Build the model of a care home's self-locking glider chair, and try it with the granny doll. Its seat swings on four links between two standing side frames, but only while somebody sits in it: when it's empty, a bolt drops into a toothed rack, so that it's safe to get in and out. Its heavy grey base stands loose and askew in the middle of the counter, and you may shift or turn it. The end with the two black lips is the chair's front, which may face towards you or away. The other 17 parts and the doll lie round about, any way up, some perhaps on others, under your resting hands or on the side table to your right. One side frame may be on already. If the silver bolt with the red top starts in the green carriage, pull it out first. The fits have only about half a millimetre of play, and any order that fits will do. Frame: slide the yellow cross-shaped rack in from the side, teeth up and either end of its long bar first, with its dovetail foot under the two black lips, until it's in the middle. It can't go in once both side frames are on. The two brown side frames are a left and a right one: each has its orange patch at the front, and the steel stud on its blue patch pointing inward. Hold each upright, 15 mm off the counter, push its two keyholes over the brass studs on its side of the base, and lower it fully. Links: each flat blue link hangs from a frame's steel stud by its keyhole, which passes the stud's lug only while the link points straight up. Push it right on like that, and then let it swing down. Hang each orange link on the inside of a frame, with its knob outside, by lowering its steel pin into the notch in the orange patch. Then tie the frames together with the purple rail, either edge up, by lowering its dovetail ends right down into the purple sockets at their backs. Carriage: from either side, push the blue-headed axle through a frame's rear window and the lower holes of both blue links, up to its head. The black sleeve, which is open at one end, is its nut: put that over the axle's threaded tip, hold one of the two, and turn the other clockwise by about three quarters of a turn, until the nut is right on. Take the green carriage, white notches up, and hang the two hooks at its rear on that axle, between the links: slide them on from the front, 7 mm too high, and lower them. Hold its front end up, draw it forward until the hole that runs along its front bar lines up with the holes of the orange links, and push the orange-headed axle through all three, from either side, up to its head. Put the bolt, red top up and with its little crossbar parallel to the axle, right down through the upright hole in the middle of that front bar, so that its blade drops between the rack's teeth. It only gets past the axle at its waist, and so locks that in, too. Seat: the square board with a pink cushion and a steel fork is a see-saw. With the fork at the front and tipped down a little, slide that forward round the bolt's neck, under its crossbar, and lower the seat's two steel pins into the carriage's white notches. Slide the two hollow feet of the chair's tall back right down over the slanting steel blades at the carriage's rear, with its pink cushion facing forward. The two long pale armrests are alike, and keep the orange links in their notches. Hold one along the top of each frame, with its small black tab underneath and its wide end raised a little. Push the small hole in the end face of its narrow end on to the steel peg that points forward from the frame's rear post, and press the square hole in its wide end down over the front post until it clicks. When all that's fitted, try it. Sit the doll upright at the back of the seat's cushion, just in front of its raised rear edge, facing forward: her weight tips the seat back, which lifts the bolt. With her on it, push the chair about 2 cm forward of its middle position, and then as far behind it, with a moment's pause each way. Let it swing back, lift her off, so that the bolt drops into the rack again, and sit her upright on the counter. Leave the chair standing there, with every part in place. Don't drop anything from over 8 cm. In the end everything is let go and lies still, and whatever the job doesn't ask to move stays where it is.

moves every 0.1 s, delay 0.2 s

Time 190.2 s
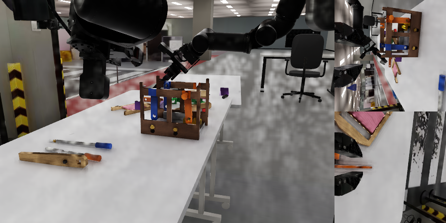C516 R485568579434571524526492596030e598500524 L479519432514536592401498515037e525441346

R499501502
hold
hold
hold
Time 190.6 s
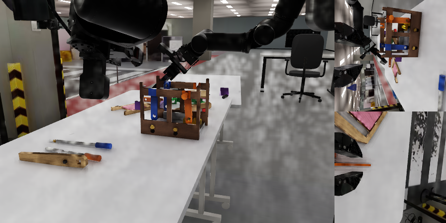C516 R485568580434571525528492596030e596499525 L479519432514536592401498515037e525441346

hold
R490510504
R481520508499501500500
R483521506
R488516504
R490512504
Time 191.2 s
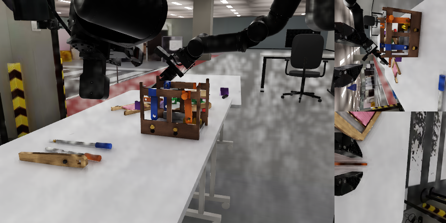C516 R480573582434570525529493595030e590496526 L479519432514536592401498515037e525441346

R491511503
R495507502501500500471
R499503500500500499471
R501502499500500499480
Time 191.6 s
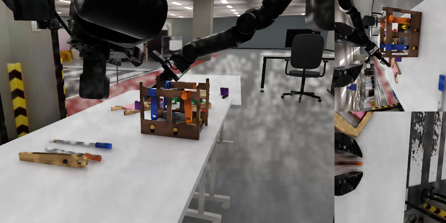C516 R475577584434570525529493595026e580489527 L479519432514536592401498515037e525441346

R501501499500500500495
R501501499500499500495
R501501500500499499495
R501494500
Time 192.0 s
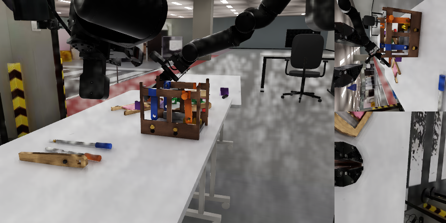C516 R475578584434570525530494595006e579489527 L479519432514536592401498515037e525441346

R501487500
R499473501
R499464501e522509508
R498474502e515505508
